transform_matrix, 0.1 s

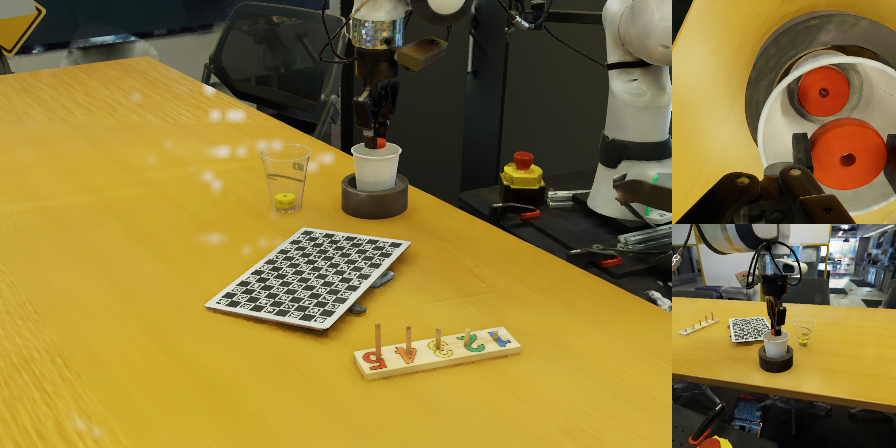R 440 -156 129, -1 -1 -100, 76 66 -2, 37. Camera 1057 1198 614, -34 -85 -40, -93 37 0
matrix: -0.655 0.755 -0.013 0.440 0.755 0.655 -0.012 -0.156 0.000 -0.018 -1.000 0.129; gripper: 0.037

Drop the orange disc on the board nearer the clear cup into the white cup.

matrix: -0.661 0.751 -0.006 0.438 0.751 0.661 0.002 -0.155 0.006 -0.003 -1.000 0.129; gripper: 0.000
